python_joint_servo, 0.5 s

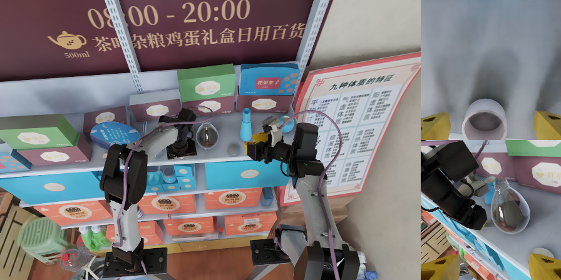R joints -11 56 43 -17 -55 -10, 290 -165 203, 63 72 -30, 66 -70 -27, 48. L joints -26 114 87 -53 -6 -32, 376 81 16, 19 3 -98, 10 -99 -1, 57. Camera -153 -19 867, 57 -2 -82, -7 -100 -3
right.servo_j([-0.184, 0.984, 0.744, -0.303, -0.966, -0.169])
right.gripper.move(0.048)
left.servo_j([-0.462, 1.996, 1.512, -0.925, -0.113, -0.556])
left.gripper.move(0.057)

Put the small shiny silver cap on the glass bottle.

left.servo_j([-0.457, 1.994, 1.501, -0.915, -0.111, -0.547])
left.gripper.move(0.058)
